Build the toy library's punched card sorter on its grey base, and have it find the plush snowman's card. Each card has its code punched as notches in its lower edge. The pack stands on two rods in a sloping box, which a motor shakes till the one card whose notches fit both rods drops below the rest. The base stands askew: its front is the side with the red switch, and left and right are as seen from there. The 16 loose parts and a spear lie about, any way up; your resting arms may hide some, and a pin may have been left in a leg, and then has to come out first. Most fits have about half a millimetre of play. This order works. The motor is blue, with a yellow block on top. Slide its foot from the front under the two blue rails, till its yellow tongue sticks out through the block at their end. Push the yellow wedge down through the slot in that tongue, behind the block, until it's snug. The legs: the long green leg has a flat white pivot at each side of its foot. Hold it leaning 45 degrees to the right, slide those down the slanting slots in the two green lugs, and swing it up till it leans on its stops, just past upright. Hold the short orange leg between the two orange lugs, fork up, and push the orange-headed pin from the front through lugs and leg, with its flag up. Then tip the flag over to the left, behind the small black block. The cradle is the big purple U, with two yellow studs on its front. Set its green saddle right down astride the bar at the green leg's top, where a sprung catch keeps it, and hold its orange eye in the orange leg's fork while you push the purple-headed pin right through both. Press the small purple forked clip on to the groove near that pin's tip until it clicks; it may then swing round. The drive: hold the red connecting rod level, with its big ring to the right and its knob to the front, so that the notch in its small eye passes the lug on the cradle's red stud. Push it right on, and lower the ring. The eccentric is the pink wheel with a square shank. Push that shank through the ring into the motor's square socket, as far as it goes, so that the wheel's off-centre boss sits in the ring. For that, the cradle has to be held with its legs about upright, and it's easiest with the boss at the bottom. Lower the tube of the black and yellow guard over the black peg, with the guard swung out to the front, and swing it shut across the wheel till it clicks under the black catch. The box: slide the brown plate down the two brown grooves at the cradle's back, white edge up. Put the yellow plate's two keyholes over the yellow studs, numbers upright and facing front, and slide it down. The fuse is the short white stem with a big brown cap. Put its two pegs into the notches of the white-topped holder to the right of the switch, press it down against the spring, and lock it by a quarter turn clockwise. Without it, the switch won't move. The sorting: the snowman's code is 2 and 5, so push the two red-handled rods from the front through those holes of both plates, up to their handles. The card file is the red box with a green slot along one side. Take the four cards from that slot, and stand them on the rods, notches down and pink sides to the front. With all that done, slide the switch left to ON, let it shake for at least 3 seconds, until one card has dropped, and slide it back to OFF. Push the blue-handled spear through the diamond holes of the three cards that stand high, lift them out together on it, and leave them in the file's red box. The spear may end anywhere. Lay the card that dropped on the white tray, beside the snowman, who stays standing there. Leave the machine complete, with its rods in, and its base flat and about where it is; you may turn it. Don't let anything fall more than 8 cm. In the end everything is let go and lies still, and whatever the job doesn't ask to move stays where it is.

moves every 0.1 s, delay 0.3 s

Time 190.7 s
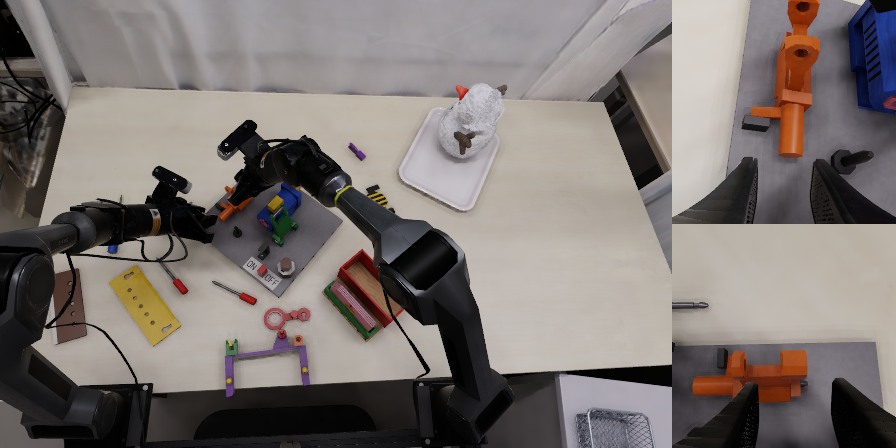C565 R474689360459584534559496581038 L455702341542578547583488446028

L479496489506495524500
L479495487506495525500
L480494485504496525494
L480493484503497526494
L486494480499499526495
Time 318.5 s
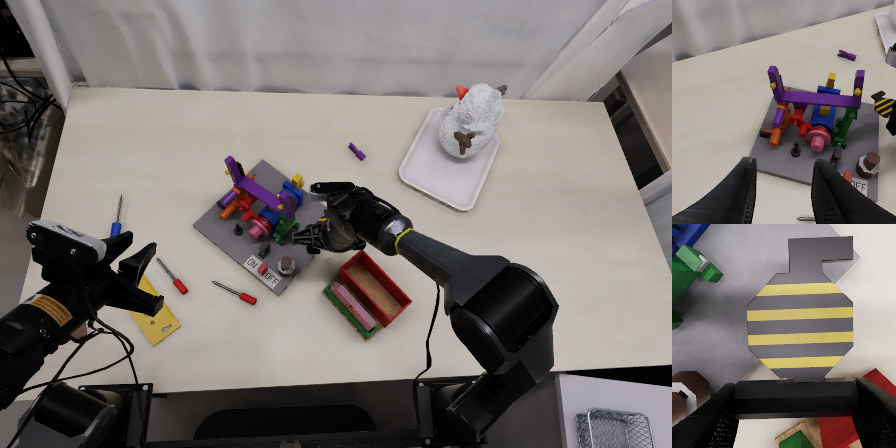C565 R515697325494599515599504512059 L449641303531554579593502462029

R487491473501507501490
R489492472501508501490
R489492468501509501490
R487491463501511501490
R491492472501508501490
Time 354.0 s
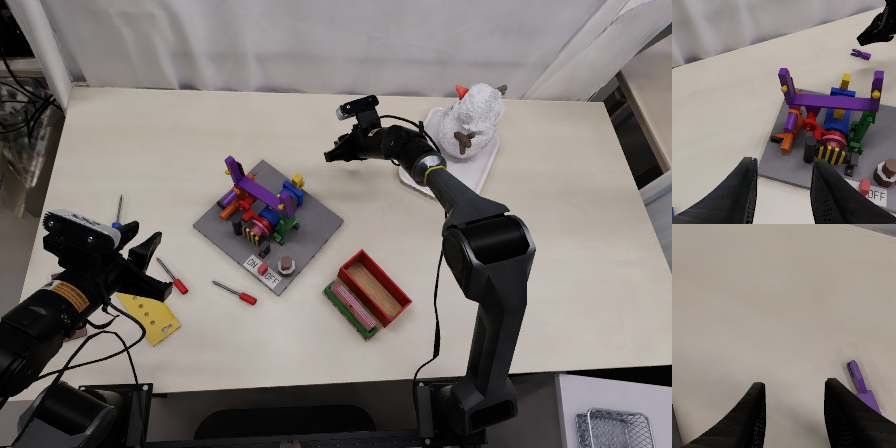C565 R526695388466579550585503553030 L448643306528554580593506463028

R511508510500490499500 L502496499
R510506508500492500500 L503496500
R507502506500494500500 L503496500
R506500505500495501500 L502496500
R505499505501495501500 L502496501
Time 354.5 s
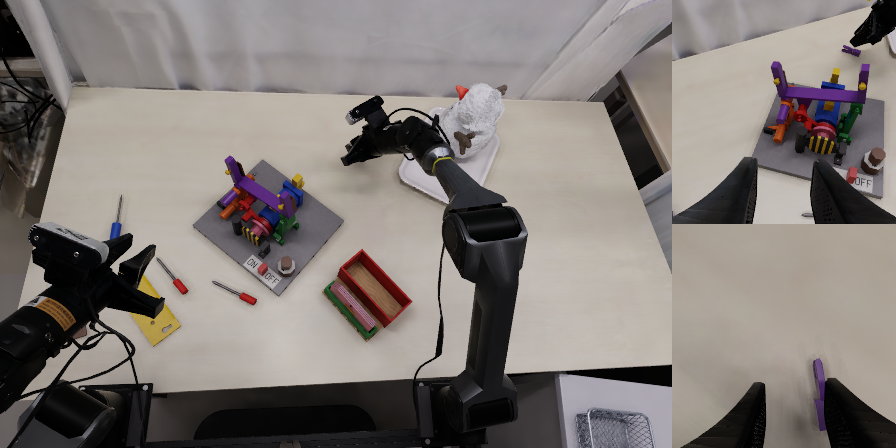C565 R532703392463582544575499566030 L448642302529554579593504463028

R505499505501495501500 L501497501
R505499505501496501500 L501497501
R505500505500496502500 L501498501
R504498504500497502500
R503496503
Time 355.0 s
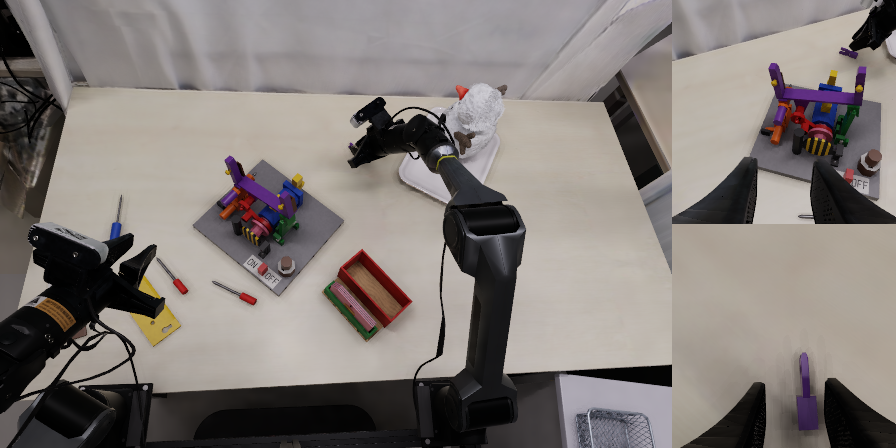C565 R535706394461582541570497571030 L449641302530554579593503463028

R501494502
R500493502
R499493502
R499493502
R500494502
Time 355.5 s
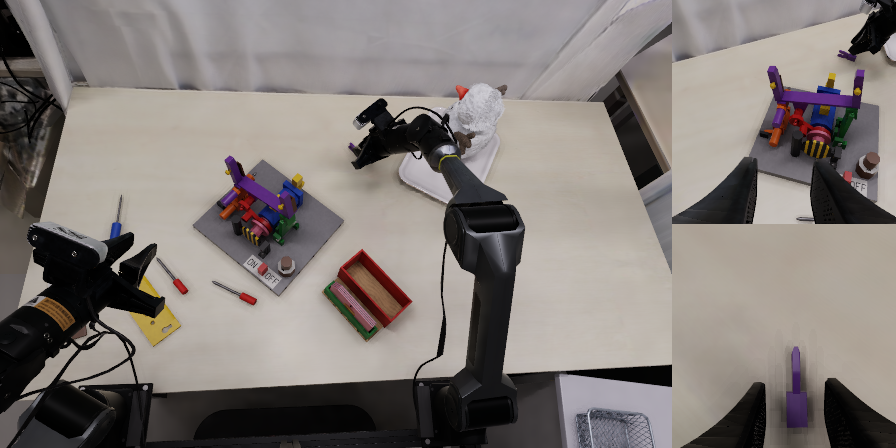C565 R536707394460582540568497573030 L449641303530553579593503463028

R500496501
R500497501
hold
hold
hold
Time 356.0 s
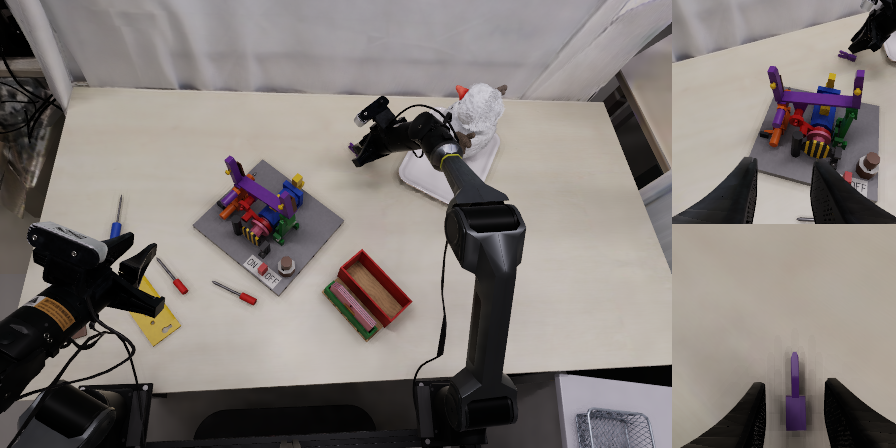C565 R535706395459582540569499573030 L449641303530553579593503463028

hold
R496507504
R492512507
R490515507
R491516506
R490514505
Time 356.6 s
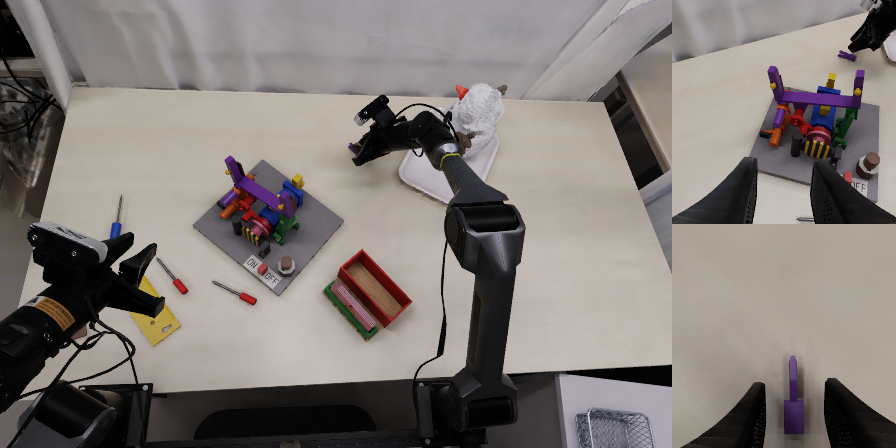C565 R535707396458581541569498573030 L449641303530553579593503463028

R491511505
R493509504500501499500
R494508504
R494508504
R494509504
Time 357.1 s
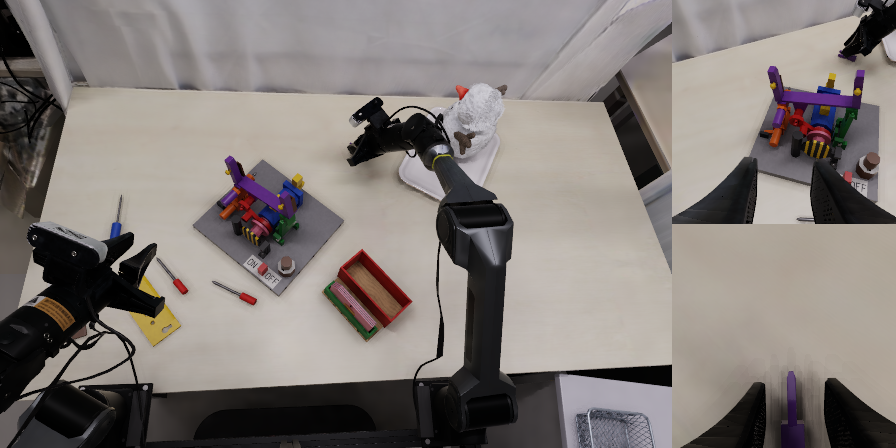C565 R533711398458581540569500572030 L449641303530553579593503463028

R494508504
R495506502
R496504501
R497502501
R498502501
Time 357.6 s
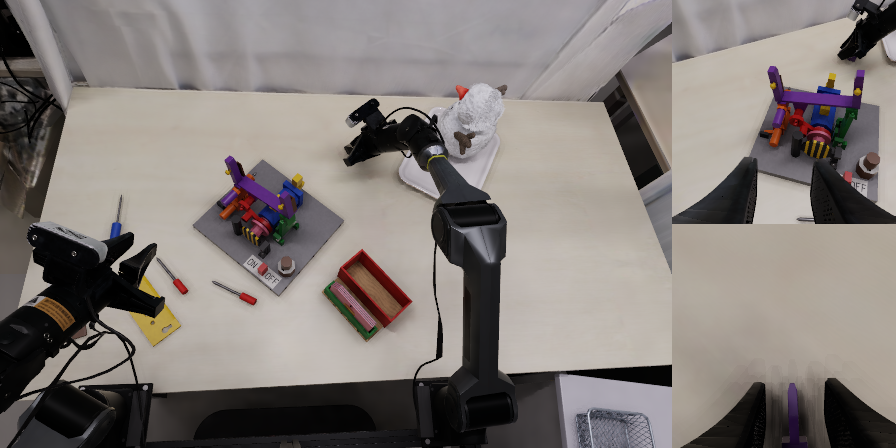C565 R531714399458582540570500572030 L449641303530553579593503463028

R498502501
R498502501
R498501500
hold
hold
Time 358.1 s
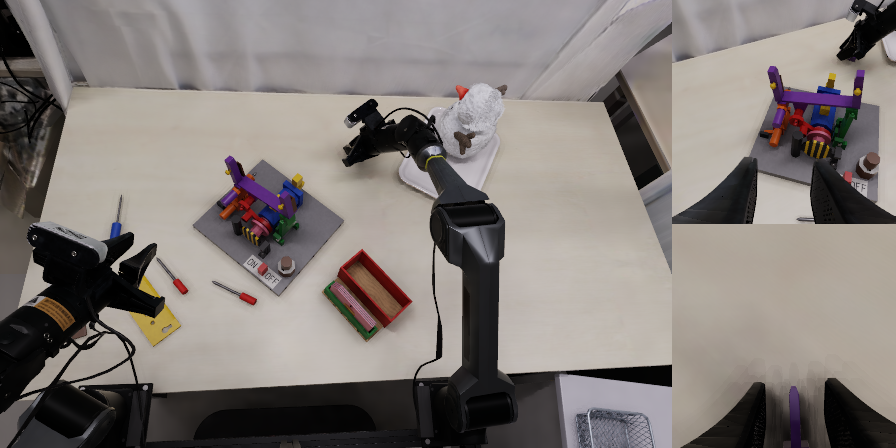C565 R531714399459582541570499572030 L449641303530553579593503463028

hold
hold
R501500500500500500470
R501500500500500500470
R501500500500500500485
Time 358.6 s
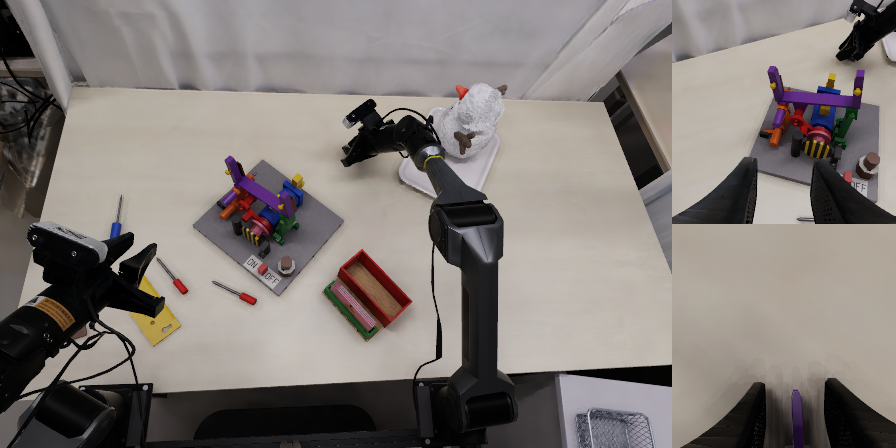C565 R531714399459582541570499572030 L449641303530553579593503463028

hold
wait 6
R499487499 L501505499499502503500
R498474499 L502510498498503506500
R488467494498502503497 L503516497498506510500
R478462490496505505497 L502521496497507512500
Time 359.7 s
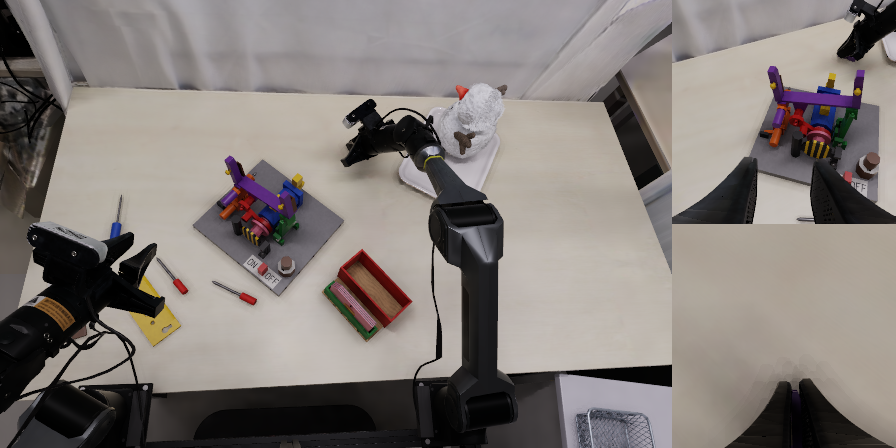C565 R531714399459582541570499572004 L449641303530553579593503462028

R469462487495506507497 L501525496496507514500
R475475488496504505497 L501520496497505511500
R474480484494505505497 L500519496497506511500
R473482481493506506497 L499520495497506512500
R469480478491508507497 L500523495497508515500
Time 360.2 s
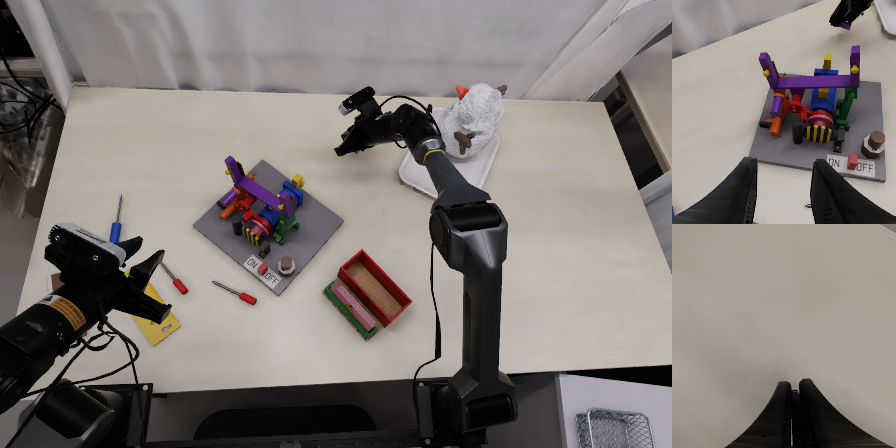C565 R523701397457581541574506567004 L451646302530559575588514454028

R473482481493506506497 L500521495497506512500
R473482480493506506497 L499520495498506512500
R472481477493507507497 L499520495498507513500
R470479474491508507497 L498522495498508514500
R475482479493506506497 L498518496498506512500
